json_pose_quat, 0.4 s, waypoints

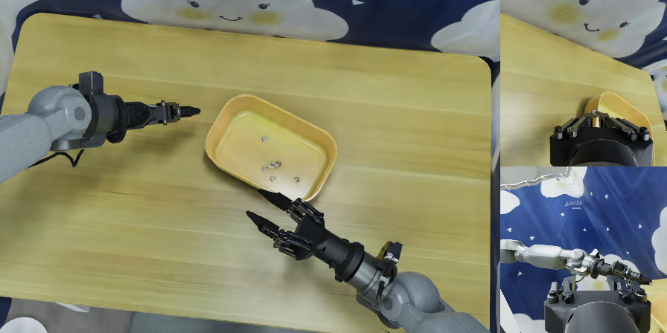R 394 -23 209, 39 90 21, 83 -25 -49, 56. L 588 119 100, 39 -66 -64, -11 -72 68, 13. Camera 114 -41 1333, 29 3 -96, 11 -99 0
{"right": {"position": [0.394, -0.023, 0.209], "rotation": [0.582, -0.596, -0.195, -0.517], "gripper": 0.056}, "left": {"position": [0.588, 0.119, 0.100], "rotation": [0.372, 0.905, 0.021, 0.206], "gripper": 0.013}}

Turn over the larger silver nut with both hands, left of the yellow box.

{"right": {"position": [0.424, -0.024, 0.209], "rotation": [0.571, -0.559, -0.291, -0.527], "gripper": 0.044}, "left": {"position": [0.551, 0.095, 0.120], "rotation": [0.506, 0.840, 0.069, 0.186], "gripper": 0.007}}
